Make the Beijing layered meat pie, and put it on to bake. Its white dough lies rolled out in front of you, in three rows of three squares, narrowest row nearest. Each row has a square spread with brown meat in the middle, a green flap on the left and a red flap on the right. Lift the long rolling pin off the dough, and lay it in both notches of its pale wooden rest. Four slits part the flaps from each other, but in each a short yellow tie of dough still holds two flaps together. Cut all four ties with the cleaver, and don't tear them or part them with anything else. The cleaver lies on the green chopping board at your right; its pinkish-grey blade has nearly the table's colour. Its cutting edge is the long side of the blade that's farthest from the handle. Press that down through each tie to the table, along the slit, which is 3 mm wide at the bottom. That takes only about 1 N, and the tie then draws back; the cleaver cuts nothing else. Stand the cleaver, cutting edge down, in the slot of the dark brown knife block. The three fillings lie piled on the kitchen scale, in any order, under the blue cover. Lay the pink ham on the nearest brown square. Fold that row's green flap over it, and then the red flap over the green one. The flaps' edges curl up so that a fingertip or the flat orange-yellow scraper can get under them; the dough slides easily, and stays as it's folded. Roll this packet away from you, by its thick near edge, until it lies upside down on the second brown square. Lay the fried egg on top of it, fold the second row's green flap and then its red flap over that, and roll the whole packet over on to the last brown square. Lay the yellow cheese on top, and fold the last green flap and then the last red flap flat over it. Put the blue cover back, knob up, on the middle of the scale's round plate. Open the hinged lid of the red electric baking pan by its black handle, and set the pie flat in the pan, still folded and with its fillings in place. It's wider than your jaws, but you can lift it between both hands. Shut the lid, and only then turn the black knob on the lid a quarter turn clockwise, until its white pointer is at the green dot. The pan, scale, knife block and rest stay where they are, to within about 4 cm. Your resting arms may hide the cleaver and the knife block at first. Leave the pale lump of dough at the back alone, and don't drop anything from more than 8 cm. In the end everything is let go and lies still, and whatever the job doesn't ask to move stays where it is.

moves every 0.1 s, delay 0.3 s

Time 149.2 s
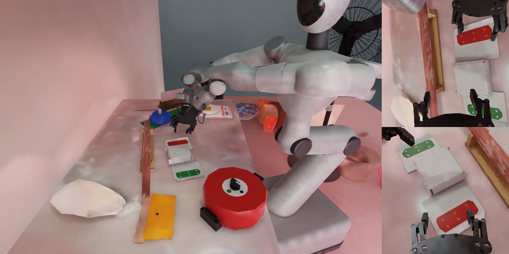C530 R489648490486570430402501520070e559588586 L486626459446582518584554508071e581551399

R513495536508498500500 L501500489494510502500
R508496523505499500500 L501500493497507501500
R509496523506499499500e510494510 L501499492497506502500e504501494
R513496529508498499500 L501499490495509502500
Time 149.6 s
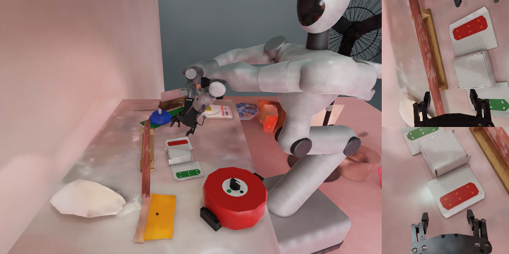C530 R494647500489576436401500517070e562583592 L486626456446582520583556495071e583549397

R513495534508498500500 L502501491495510501500
R509497523505499500500 L500500493496506501500
R509496523505499499500 L500499492497506502500
R513496529507498499500 L501499491496509502500
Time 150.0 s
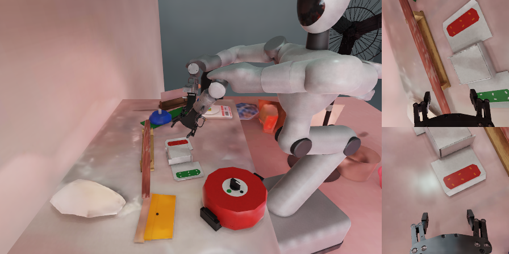C530 R498645511492582443401500514070e566578597 L487626453447582521580557481071e584548395

R513494534509498500500 L501500488495510502500
R509496523506498500500 L500499492496506501500
R508496522505499499500 L501500492496506501500
R512496529507498499500 L501499492495509502500
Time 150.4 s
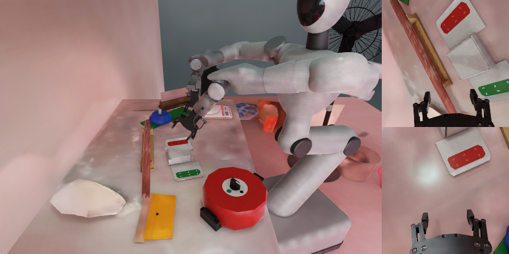C530 R503643522494587451401500512070e571574601 L487626450448582523576557469071e585547394

R513494535508498499500 L501500488495509502500
R509496523505498500500 L500499492497506502500e503502495
R509496522505498500500 L500499492496506502500
R513496529507498499500 L502501493496509501500
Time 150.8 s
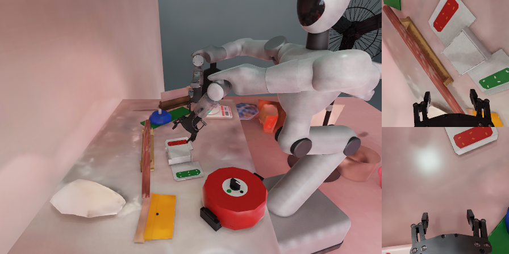C530 R508642533497591459400500509070e575569604 L488627447449583524570556457071e587546393

R513495534508498499500 L502501490495510501500
R509496522506499500500 L500499491496506502500
R509498522503499500500 L500499492496506502500
R513500529503499500500 L501499492496509502500
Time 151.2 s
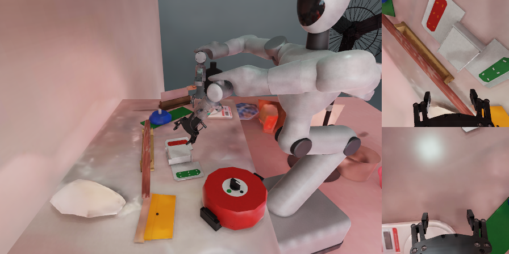C530 R512640545499595468400501506070e580565607 L489627444450583525563555445071e588546392

R515502536503500500500 L500499489495510502500
R511502523 L500499491496506501500
R511503523 L501502491497506501478
R514504528 L501506490496509502478
